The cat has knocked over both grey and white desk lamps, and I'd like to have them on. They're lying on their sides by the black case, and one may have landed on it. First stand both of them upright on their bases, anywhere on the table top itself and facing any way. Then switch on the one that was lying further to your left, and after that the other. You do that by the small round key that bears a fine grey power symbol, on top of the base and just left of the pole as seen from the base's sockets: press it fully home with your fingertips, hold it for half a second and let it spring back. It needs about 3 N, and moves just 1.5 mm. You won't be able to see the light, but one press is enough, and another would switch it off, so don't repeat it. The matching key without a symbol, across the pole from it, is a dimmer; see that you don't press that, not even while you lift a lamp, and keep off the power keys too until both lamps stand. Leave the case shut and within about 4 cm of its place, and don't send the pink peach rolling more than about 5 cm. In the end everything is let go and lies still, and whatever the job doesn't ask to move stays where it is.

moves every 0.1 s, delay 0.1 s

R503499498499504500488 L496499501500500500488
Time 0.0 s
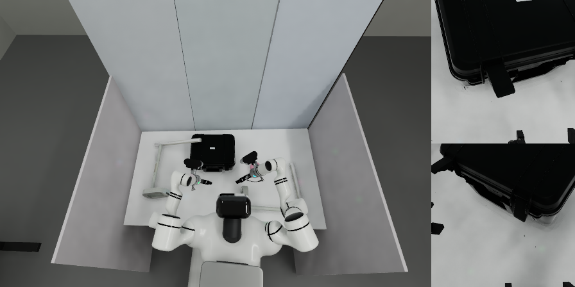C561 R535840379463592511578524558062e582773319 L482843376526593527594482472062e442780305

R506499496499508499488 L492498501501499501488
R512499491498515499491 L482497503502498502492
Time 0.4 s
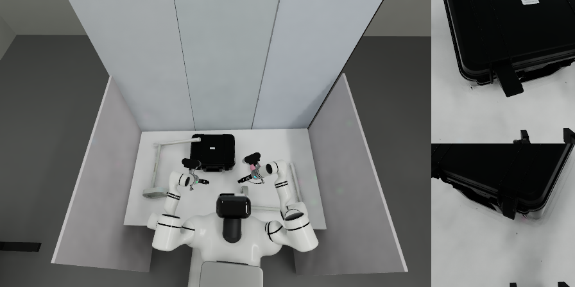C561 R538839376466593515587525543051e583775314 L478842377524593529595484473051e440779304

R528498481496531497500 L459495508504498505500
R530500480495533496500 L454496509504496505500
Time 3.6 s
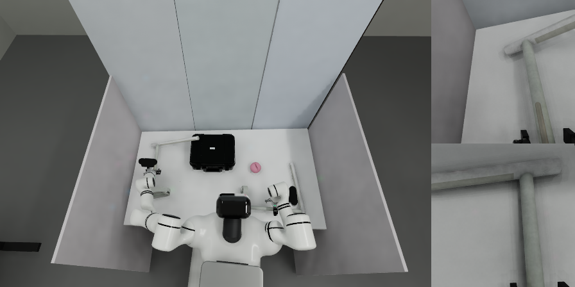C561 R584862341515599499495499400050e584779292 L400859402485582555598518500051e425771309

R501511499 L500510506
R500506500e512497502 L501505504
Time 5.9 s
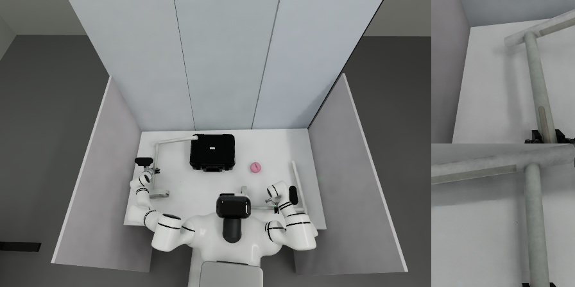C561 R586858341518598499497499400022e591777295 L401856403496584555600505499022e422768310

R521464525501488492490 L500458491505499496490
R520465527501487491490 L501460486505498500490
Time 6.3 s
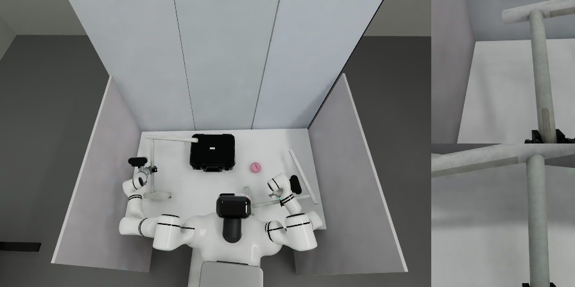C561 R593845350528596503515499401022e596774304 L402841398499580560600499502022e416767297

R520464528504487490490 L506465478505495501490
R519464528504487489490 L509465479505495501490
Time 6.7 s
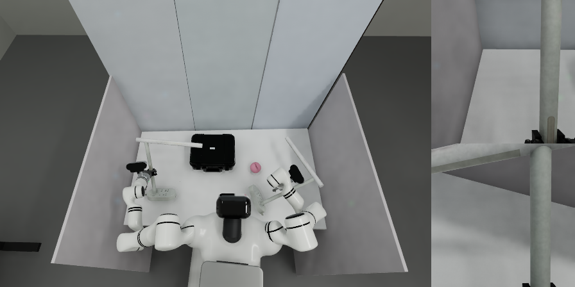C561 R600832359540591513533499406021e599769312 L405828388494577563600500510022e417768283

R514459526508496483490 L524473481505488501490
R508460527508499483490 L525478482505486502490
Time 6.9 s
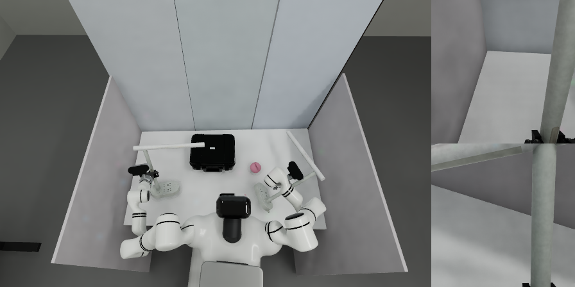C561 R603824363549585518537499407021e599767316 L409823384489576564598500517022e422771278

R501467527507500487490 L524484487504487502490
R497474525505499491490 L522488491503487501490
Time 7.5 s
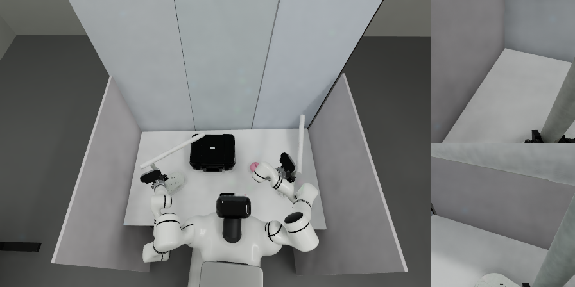C561 R602812374562574525538499407021e593762329 L420819376474574562592499539022e440780275

R504495503 L498492504
R503496502 L499492505
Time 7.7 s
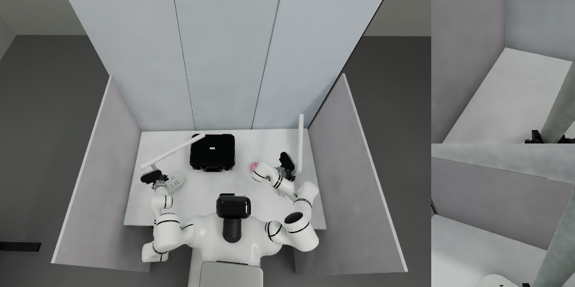C561 R602812375563574525538499408021e594761330 L420819376473574562592500540022e439780275

R503496502 L499492505
R503496503 L499495504
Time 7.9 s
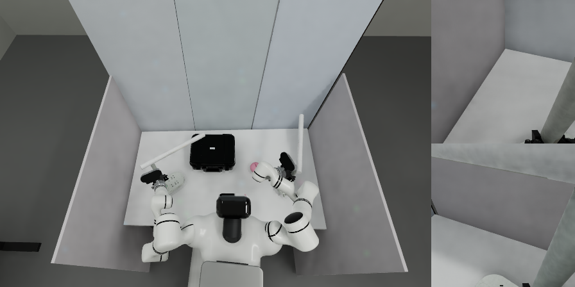C561 R602812374563574525538499408021e594760330 L420818376473573563592500539022e439780275

R503497502 L499497502
R501498501 L499498501
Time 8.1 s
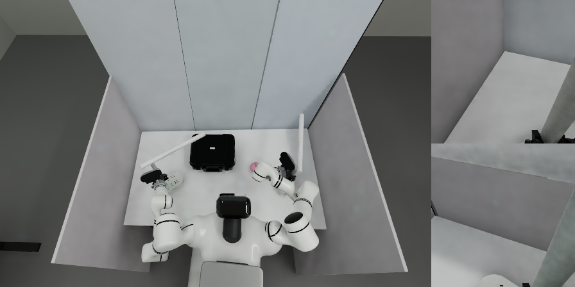C561 R603811375563573525538499407021e594760330 L420817377473572564592500539022e439780275

R501499501
hold
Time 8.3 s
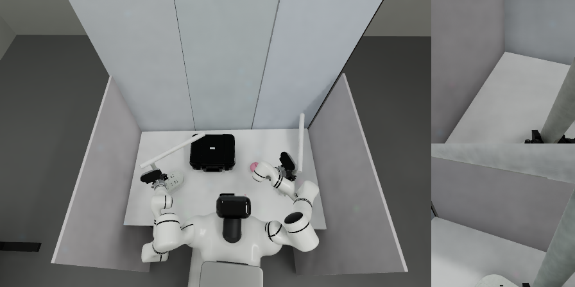C561 R603811375563573525538499407021e594760330 L420817377473572564592500539022e439780275

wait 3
R500504500500500501490 L500504500
R500508500500500502490 L500508500
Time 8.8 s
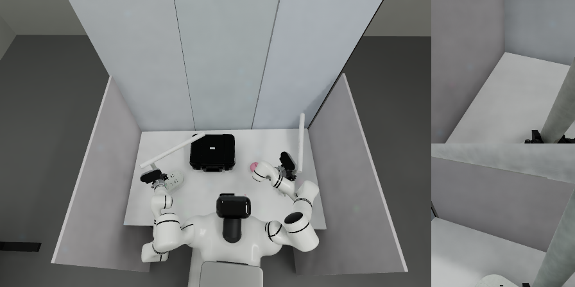C561 R603811375563573526538500407021e594760330 L420817377473572564592500539022e439780275

R500515499499500503490 L500515498
R501520498 L500520497e492495492
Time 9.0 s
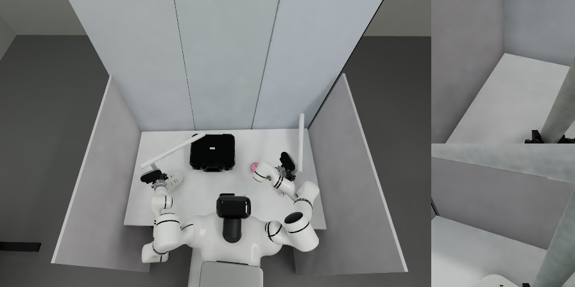C561 R603813376562574526538501407021e595761329 L420818377473571564592500539022e439779274

R500518497 L500517498e488494494
R499514497 L499512498
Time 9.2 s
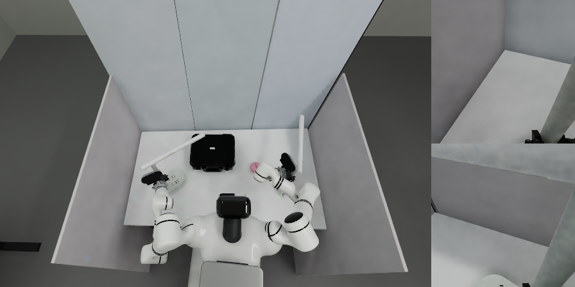C561 R603816375561575525538501407021e595761328 L420822377473572564592498540022e438779273

R499509499 L498508498
R499507499 L500507498
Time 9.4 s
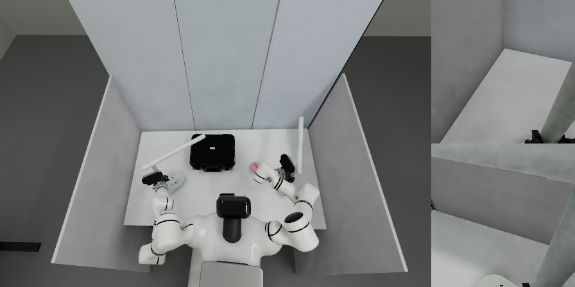C561 R603819375561575525538501407021e595762327 L420824377473572564592499539022e437778272

R500505499e503498501 L500505499e493497499
R499503498e503497502 L500503499e493497500
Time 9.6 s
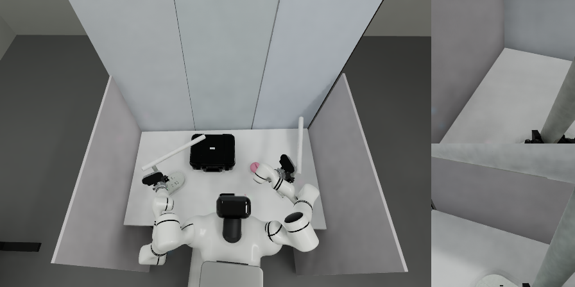C561 R603820375561575525537501407021e595762327 L420825377473572564592499539022e437778272

L499501499
L499501499
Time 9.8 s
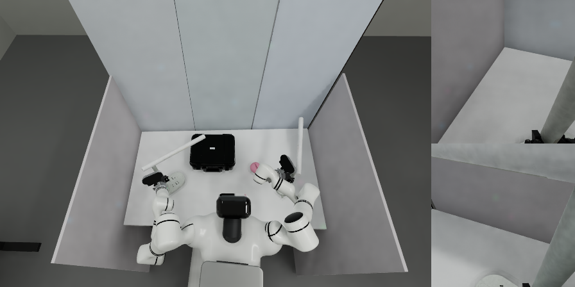C561 R603820375561575525537501407021e595762327 L420825377473572564592499539022e436777272

L499502499
L499501499
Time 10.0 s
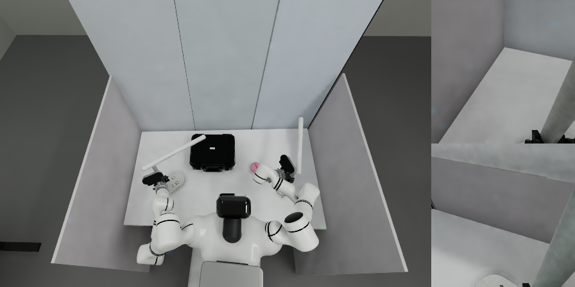C561 R603820375561575525538501407021e595762328 L420825377473572564592499539022e436777272

hold
hold
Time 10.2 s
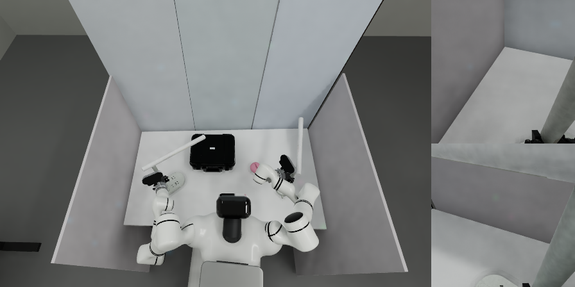C561 R603820375561575525538500407021e595762328 L420825377473572564592500539022e436777272

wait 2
R500501500500500501521 L500501500500500500521
R500502500500500501521 L500502500500500500521
R500502500500500501519 L500503499500500500518
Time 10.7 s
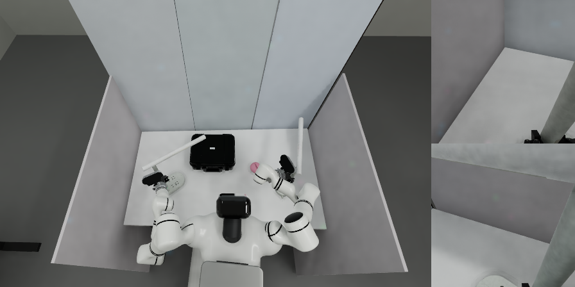C561 R603820375561575526538501407030e596761328 L420824377473571565592499539030e436777272

R498504499499500501505 L500506496498499499505
R493505497 L502508491497499499500
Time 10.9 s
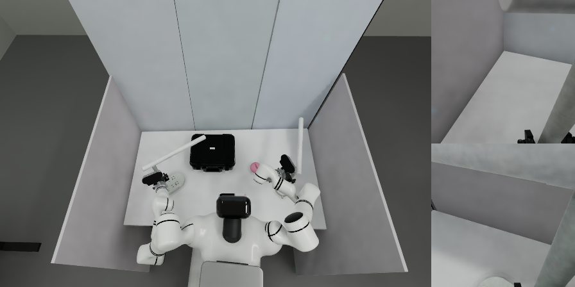C561 R603820375561575526537501407041e596761328 L420824378473570566592499539041e436777272

R487507495498499502500 L505509486497500499500
R479512489498494502500 L509514476496501499500e499493481
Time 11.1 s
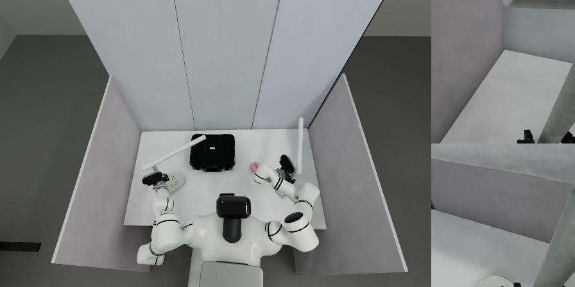C561 R602820375561575525537501407041e595762327 L420824377473571565592499539042e436777271

R476518483498491502500 L511519469496502499500e501490474
R484523478498482501500 L507531464497507500500
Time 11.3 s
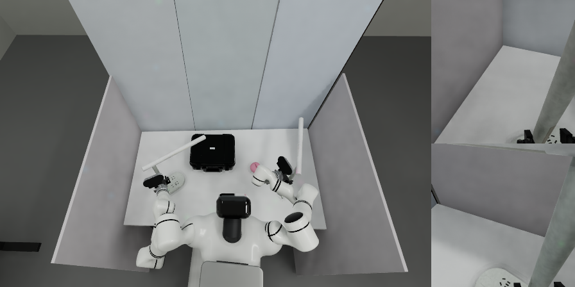C561 R598822373559576528542501409041e595763326 L422826373474572564592499538042e436776267

R494523478500474499500 L503540461498511500500
R502521478501472498500 L500550461498516500500
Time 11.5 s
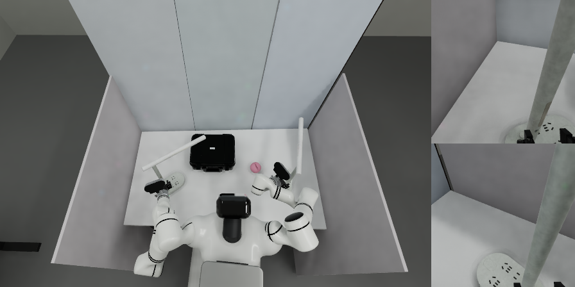C561 R595826370554576537555501417041e598765321 L424831367479572566595499532042e435772260

R502520481501472498500 L501552467500520500500
R503520485501472498500 L499547475500519501500
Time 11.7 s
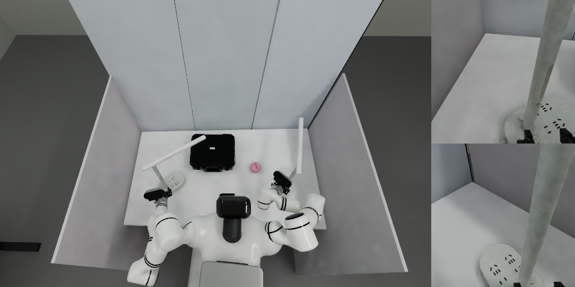C561 R594830366546574548571501430041e606764315 L425840361488571569598499519042e431766254

R503521487501472498500 L498541481501517501500
R509524490501472499500 L499528490501512500500
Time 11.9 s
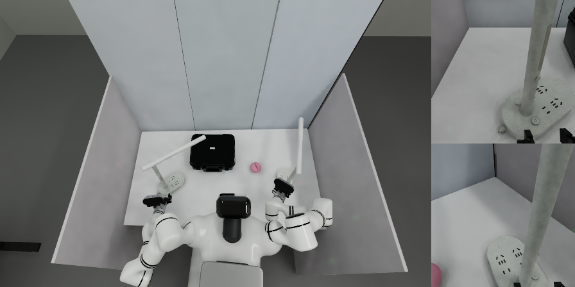C561 R594834364536573558584501446041e613760309 L425849357496570571600499505042e427763254

R514527492501472499500e535470461 L498521492500508500500
R526530493501471498500e531468458 L499511496500504500500
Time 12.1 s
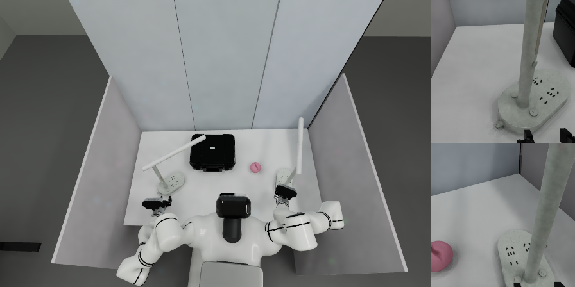C561 R595839363523572565593502465041e620754304 L425853356502569572600500497042e424762256

R532534490500472498500 L498507495
R536532490499474497500 L498504496
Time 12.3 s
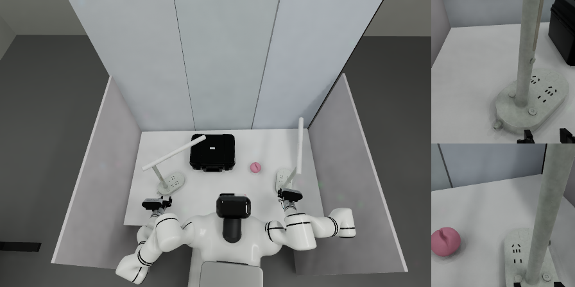C561 R599845362510570570599503483041e625748297 L425855356504568573600499495042e423762257

R531528493499476497500e505493479 L498505496
R523522494499483497500e500502481 L498505496
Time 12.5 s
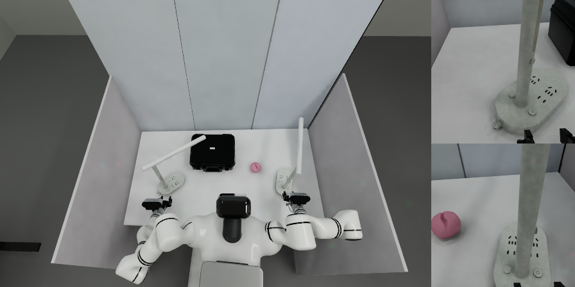C561 R605850362498570572600502501041e628745293 L425854356504568573600499495042e423762257

R518518490498489497500 L498505495
R505510494499494499500 L499503496
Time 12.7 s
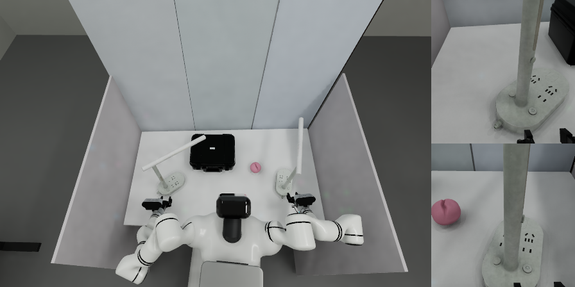C561 R610854361492570571599501511041e628745290 L424855356504569573600500495042e423762257

R502504499 L499502497
R498501500 L499502498
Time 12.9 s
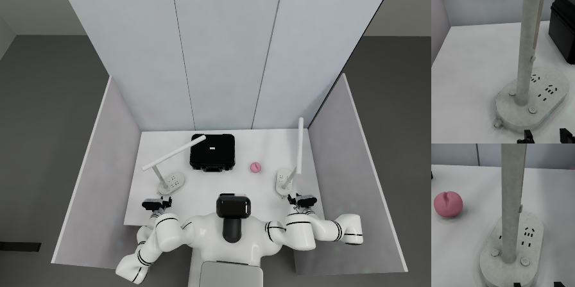C561 R611855360490571570599500514042e628745291 L424855355504569572600500495042e423762257

R499502499
R500502499
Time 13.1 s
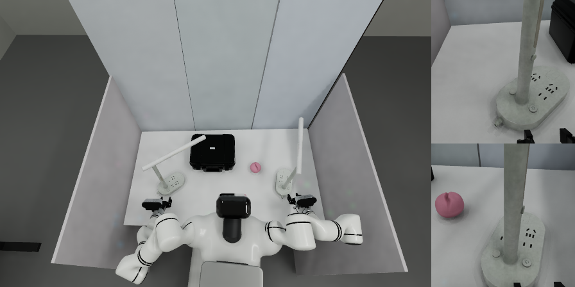C561 R611855360490570570599500514042e628745291 L424855355504569572600500495042e423762257

R500502499
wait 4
R500500501500500500460 L500500505501500500460
R500500503500500500460 L501500510501500500460
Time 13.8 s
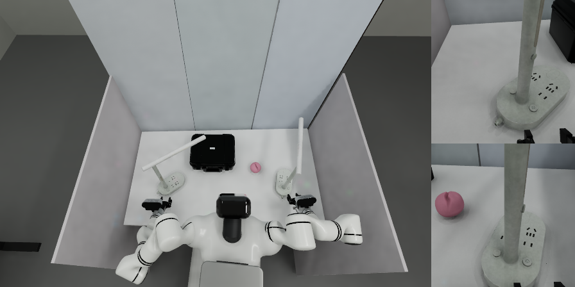C561 R611856360490571570599500514036e628746291 L424856355504569572600500495036e423763257

R499501507500500500470 L501500519503500500470
R499501510500500500490e498505492 L501501525503500500490
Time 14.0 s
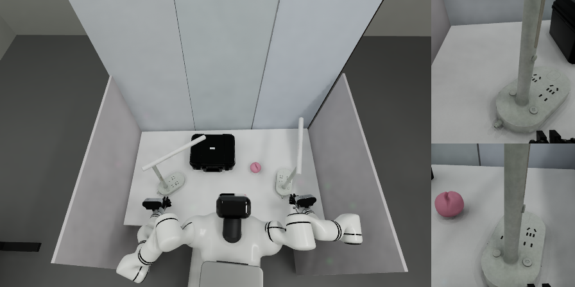C561 R611856361490571570599500514005e627746291 L424856357504569573600500495005e423764259

R498500514e497506491 L502503528503501500500
R499503510 L502503529
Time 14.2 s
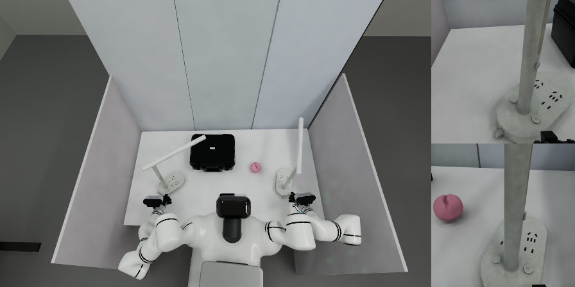C561 R610856364490570570599500514000e627747290 L425857362504567574600500495000e423766262

R498504510 L501505526
R497501515 L501506524
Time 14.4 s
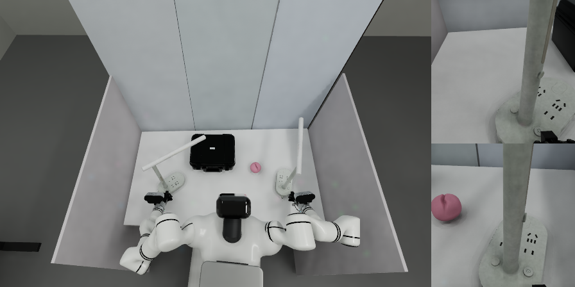C561 R610857365490571570599500514000e626748290 L425858367504567574600500494000e423768266

R497500515 L500508514
R498500513 L500507507
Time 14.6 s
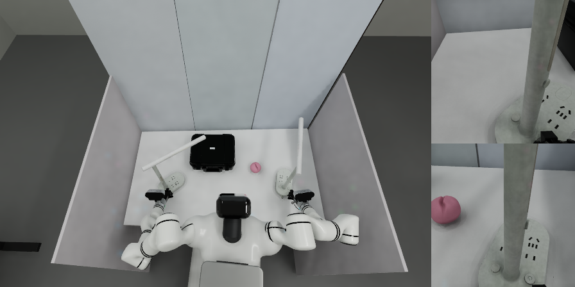C561 R610857368490571570599500514000e626748291 L425859371504567574600500494000e423770270

R499500509e498504499 L500506502
R499500507e498504497 L501505502
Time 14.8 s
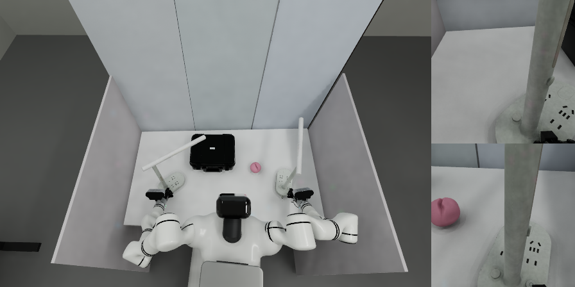C561 R610857371490571570599500515000e626749292 L425861372504567574600500495000e424771271

L500503501
L500502500
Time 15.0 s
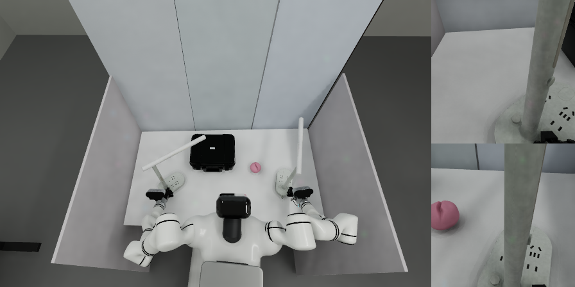C561 R609857372490571570599500515000e625750292 L425861373504566575600500495000e424771272

L500502499
L500502499
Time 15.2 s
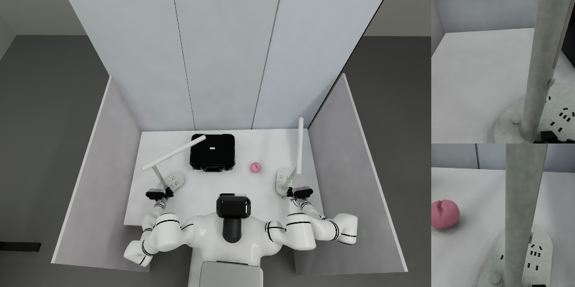C561 R609857372490571570599500515000e625750292 L425861373504566575600500494000e424771272

L500502499
L499502498
L499502498
L499502499
L500502499
L499502498
L499502498
L500502498
L500502498
L499497498
L499493498
L500487491
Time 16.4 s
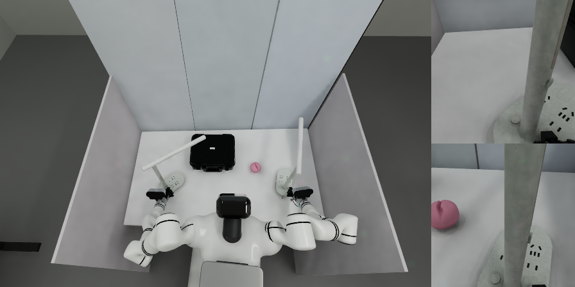C561 R609857372490571570599500514000e625750292 L426861373504566575600500494000e424771271

L502482485
R499501504 L503478478
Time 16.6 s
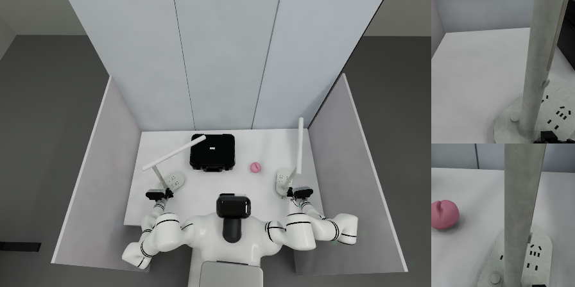C561 R609857372490571570599500514000e625750292 L426859370504567574600500495000e423769269

R499503509 L503476474
R497506511 L502478476
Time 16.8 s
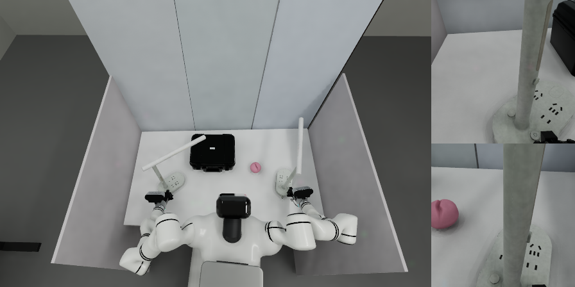C561 R610858372490571570599500514000e625750292 L426855365504567574600500495000e423766263

R497508510 L502481479
R496509505 L502488489
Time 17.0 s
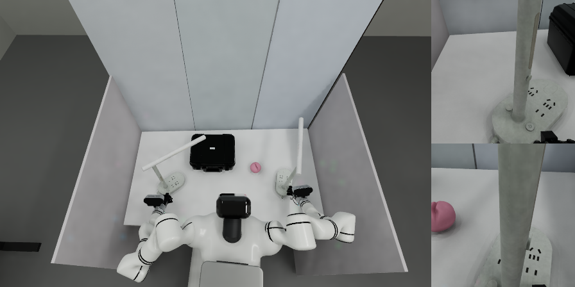C561 R610859374490571570599500514000e624751294 L427851360504567574600500495000e423763258

R497506504 L501494497
R497505502 L501496502
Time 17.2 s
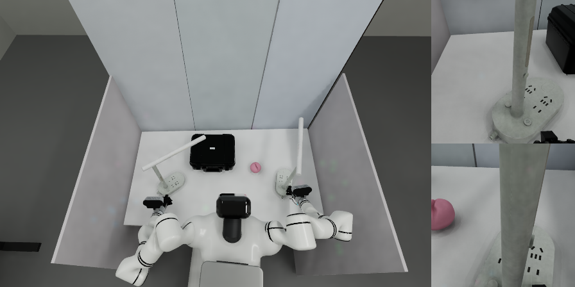C561 R609861375490571570599500514000e623753295 L427850358504567574600500495000e424762255

R498505502 L500496503
R498503501 L500496502
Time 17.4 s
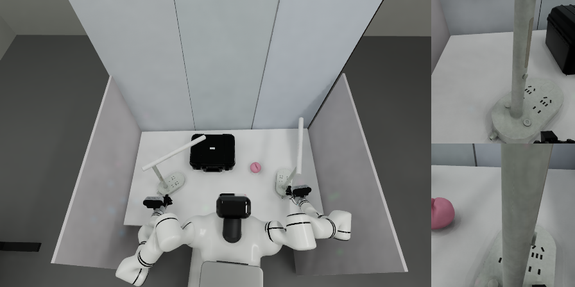C561 R609862375490571570599500514000e622754296 L427850358504567574600500495000e423762255

R498502500 L500496502
R498502499 L501497502
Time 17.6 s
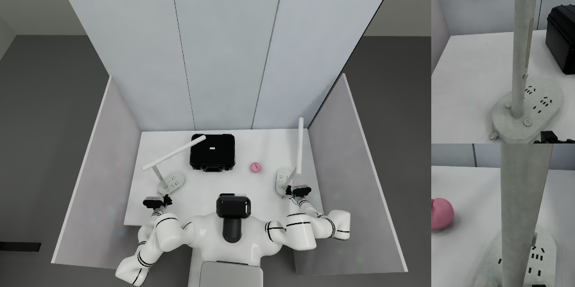C561 R609862376490570570599500514000e622754296 L427849358504567574600500495000e423761255

R498502499 L500498502
R498502499
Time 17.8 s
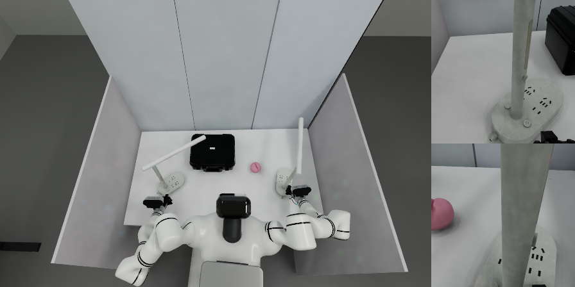C561 R609862376490570571599500514000e622754296 L427849358504567574600500495000e423761255

R498502499
R499502498
R499502498
R499502498
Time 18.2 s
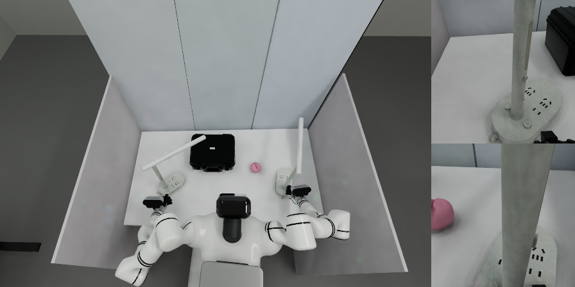C561 R609862376490570571599500514000e622754297 L427849358504567575600500495000e423761255

R499502498
R499502498
R499502498
R499502498
R499497498
R499492498
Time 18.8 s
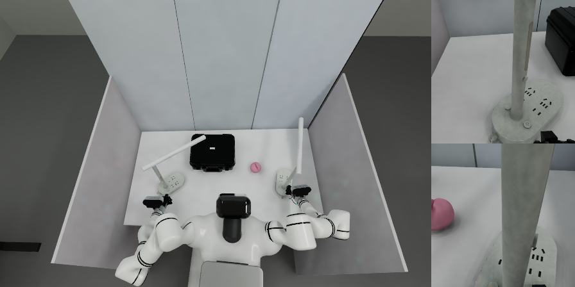C561 R609862376490570570599500514000e622754296 L427849358504566575600500494000e423761255

R506482488
R515473478
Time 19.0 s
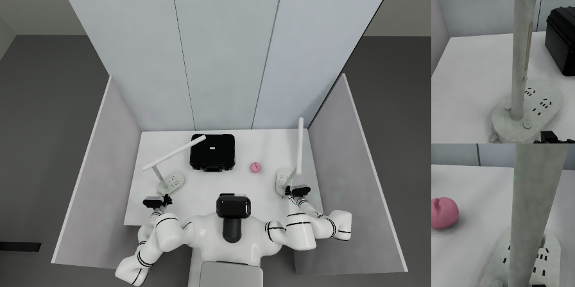C561 R608860375489571570599500515000e623752295 L427849358504566575600500494000e423761255

R521471472
R520471472
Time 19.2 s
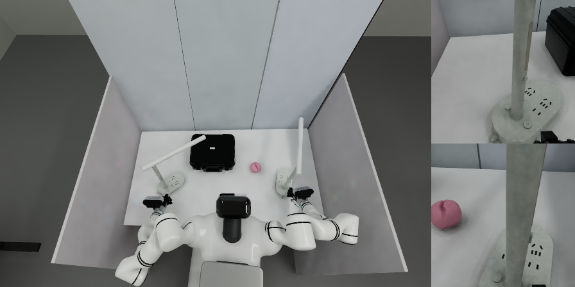C561 R610855369489571569599501515000e627747291 L427849358504566575600500494000e423761255

R514481484
R508492495
